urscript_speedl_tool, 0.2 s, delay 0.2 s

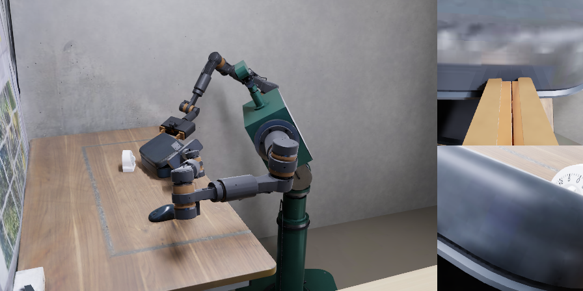R -243 695 2004, -46 20 -86, -89 -12 45, 72. L -161 695 1793, -24 35 90, 76 -52 40, 0. Base. Camera 807, 0 34 94, 100 0 0

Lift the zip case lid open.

speedl(in_tool([0.032, 0.014, 0.023, -0.36, -0.02, 0.02]), a=5) # right
rq_move(2) # right
speedl(in_tool([0.024, -0.007, -0.009, -0.12, -0.03, -0.28]), a=5) # left
rq_move(255) # left
set_base([0.000, 0.000, 0.00])
